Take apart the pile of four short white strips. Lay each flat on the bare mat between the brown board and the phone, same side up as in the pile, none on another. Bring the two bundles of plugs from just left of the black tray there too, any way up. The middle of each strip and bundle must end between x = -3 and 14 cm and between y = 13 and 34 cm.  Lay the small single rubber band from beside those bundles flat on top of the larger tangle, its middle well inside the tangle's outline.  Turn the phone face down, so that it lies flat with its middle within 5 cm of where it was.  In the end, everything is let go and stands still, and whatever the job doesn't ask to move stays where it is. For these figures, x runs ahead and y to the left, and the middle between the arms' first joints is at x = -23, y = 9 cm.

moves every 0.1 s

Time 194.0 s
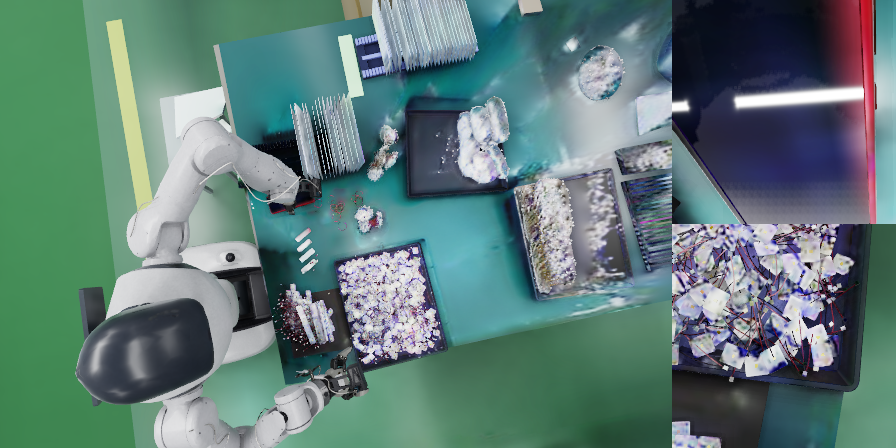C582 R520790180575560526533499406121e428798118 L459842319499600501508501400098e429706326

hold
L503499500
L503499500
L502499500
hold
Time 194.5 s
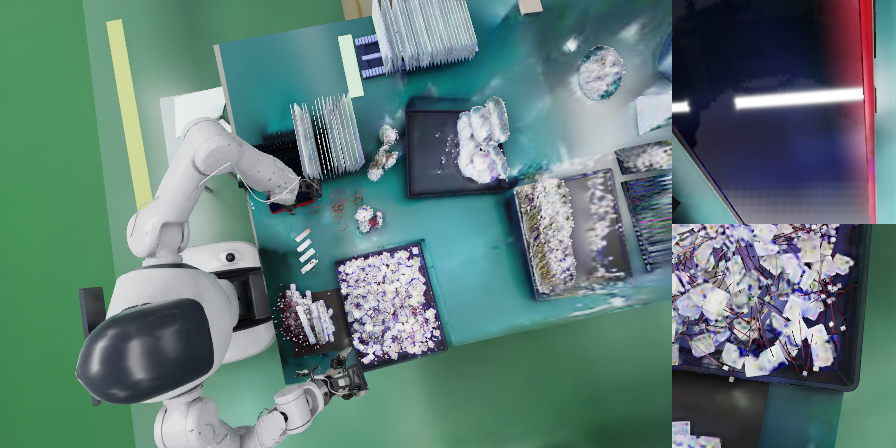C582 R520790180575560526533499406121e428798118 L459842319499600501508501400098e429706326

hold
L501500500500500499493
L501500500500500499493
L500500500500500500486
L499500499500500500486
L500500498500500500486
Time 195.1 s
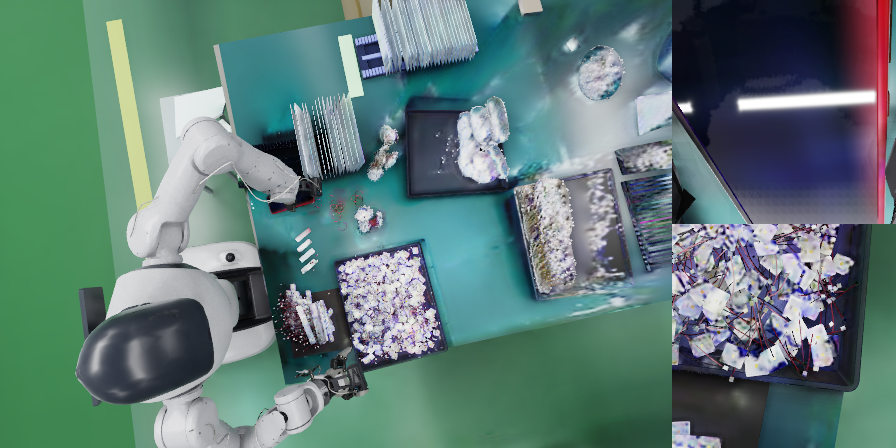C582 R520790180575560526533499406121e428798118 L460842320499600502509502400085e429706326

L500500496499501500486
L500501495498501500486
L500501495498501500493
L499501496498501500486
L499500496499500500493
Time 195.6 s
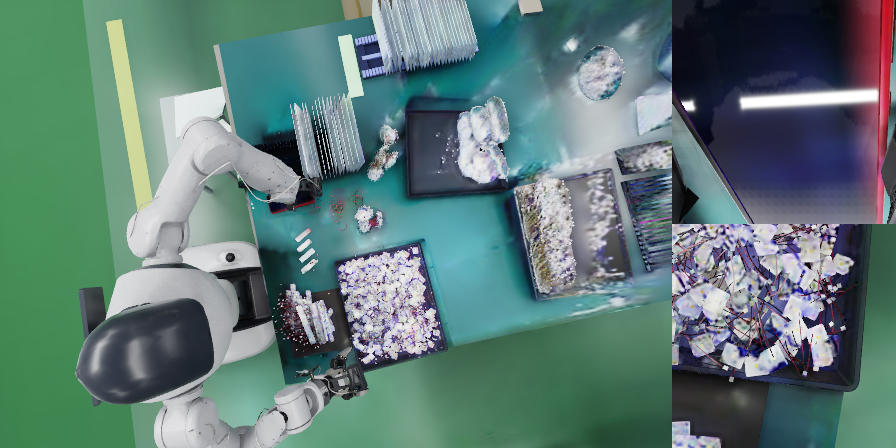C582 R520790180575560526533499406121e428798118 L460842320499600502509502400082e428706326

L499501496499500500493
L499495496499500500493
L499488495
L499481494499500500486
L499478493500500500486
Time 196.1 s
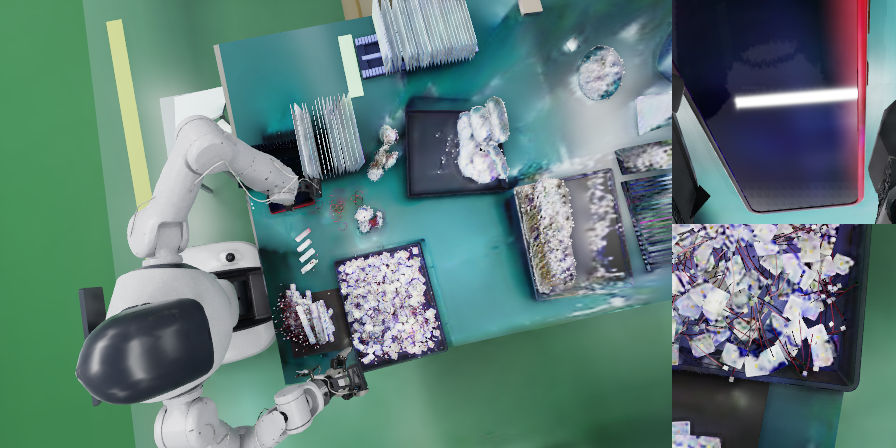C582 R520790180575560526533499406121e428798118 L459836318499600501508501400068e426703326

L500486495500500500486
L500500500500500500486
L500500500500500500486
L500499499500500500486
L500498499500500500486
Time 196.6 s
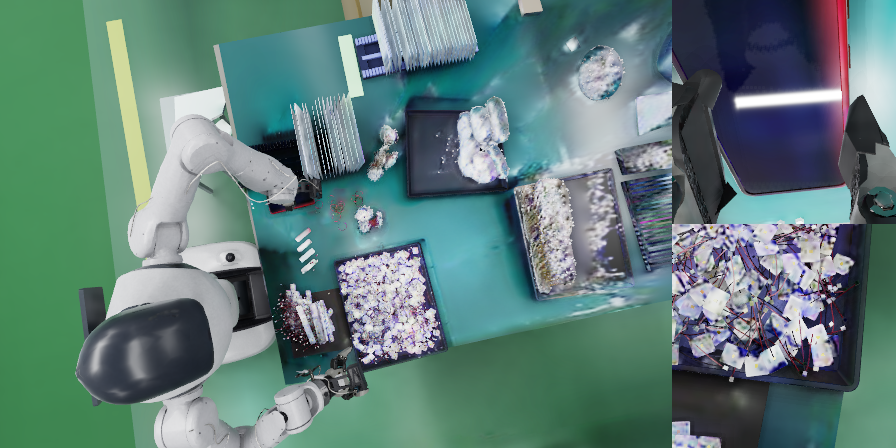C582 R520790180575560526533499406121e428798118 L460834317499600501508501400043e425700325

L500500500500500500486
L500500500500500500486
L500500500500500500486
L500500500500500500486
L500500500500500500486
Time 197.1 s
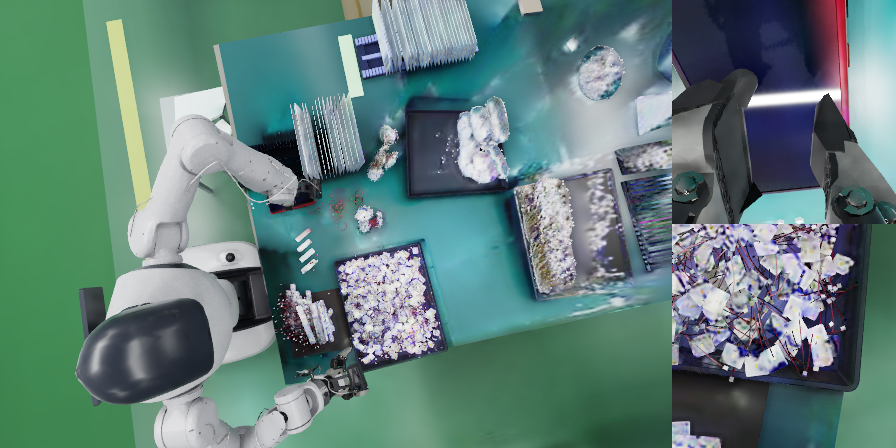C582 R520790180575560526533499406121e428798118 L460834317499600501508501400019e425700325

L500500500500500500487
L500500500500500500490
L500500500500500500493
L500500500500500500495
hold
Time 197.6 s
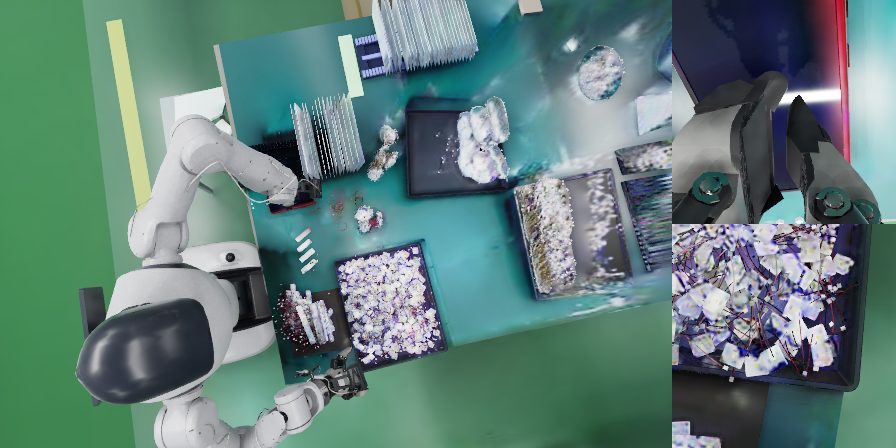C582 R520790180575560526533499406121e428798118 L460834317499600501508501400000e425700325

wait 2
L495500500500500500540
L490499499500500500540
L483499499500499500540
L479500498500499500540
L475500498500498500540
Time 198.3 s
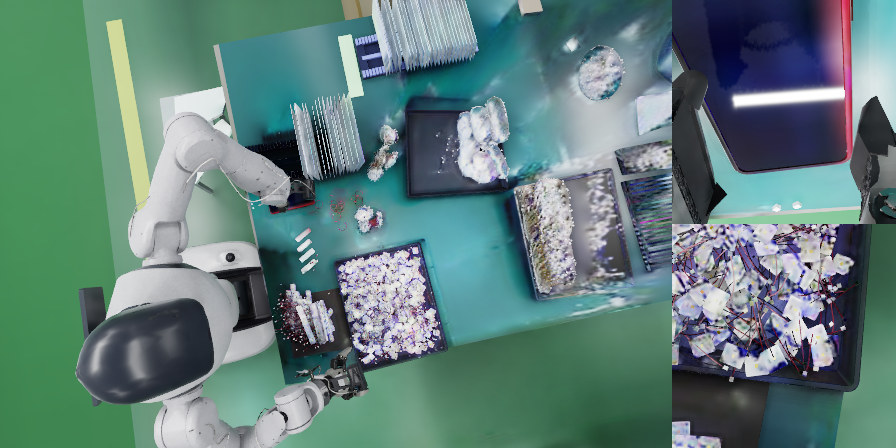C582 R520790180575560526533499406121e428798118 L453834316500600501509501400063e422699326

L475500498500497500538
L476500498500494500522
L478501498500493501509
L485504498500492501500e489506511
L491506499500491500500e491509512
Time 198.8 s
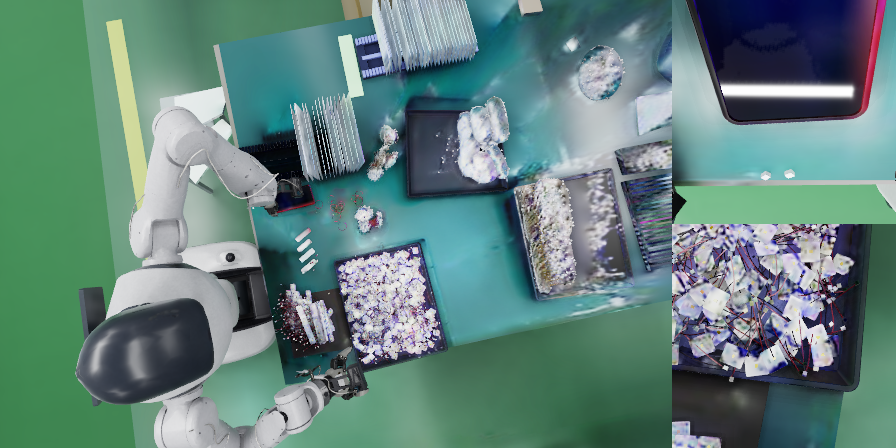C582 R520790180575560526533499406121e428798118 L443835315499600501521502402093e417699330

L497509497499495499500
L498511498
L499509500
L499507500
L500507500
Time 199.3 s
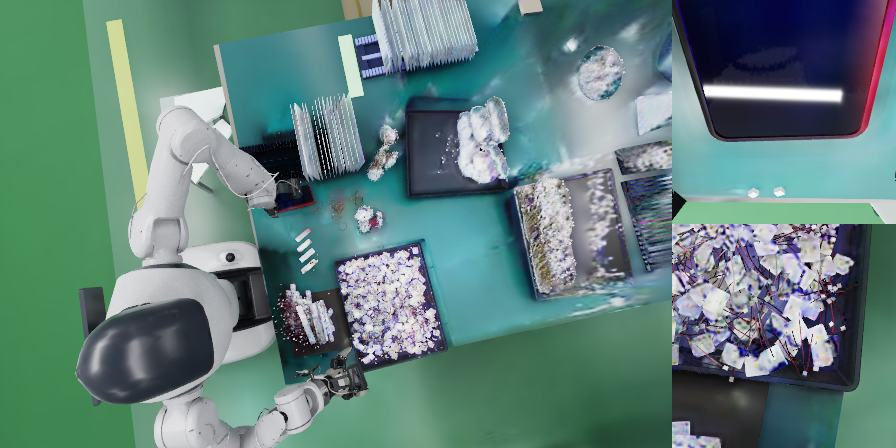C582 R520790180575560526533499406121e428798118 L442839315500600501523501403093e417702332

L500508500
L500506501
L500506500
L500507500
L500505500
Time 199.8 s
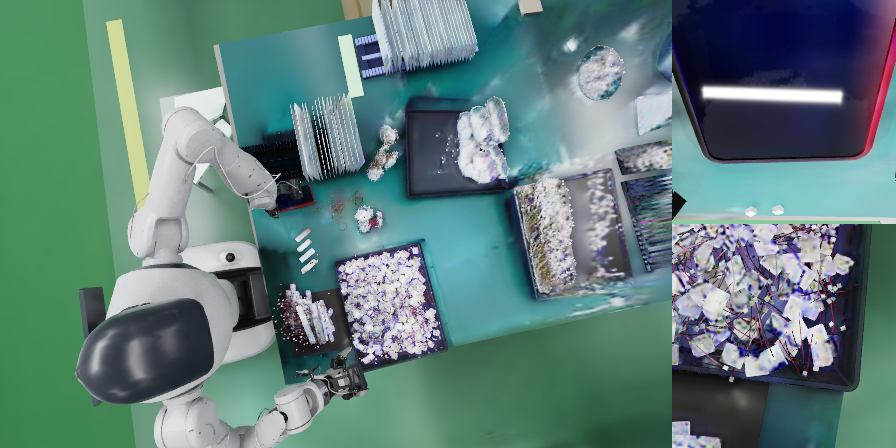C582 R520790180575560526533499406121e428798118 L442842315499600501523501403093e419705332

L500502500
hold
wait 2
L500501501500500500493
L500500501500500500493
L500500500500500500486
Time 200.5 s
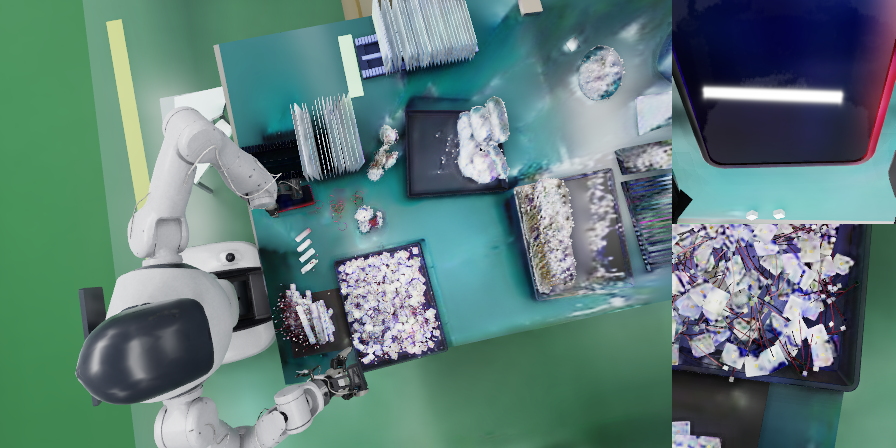C582 R520790180575560526533499406121e428798118 L443842315500600501523501403086e419705333

L499500500500500500486
L499500500500500500486
L499500500500500500486
L500500500500500500486
L500500500500500500486
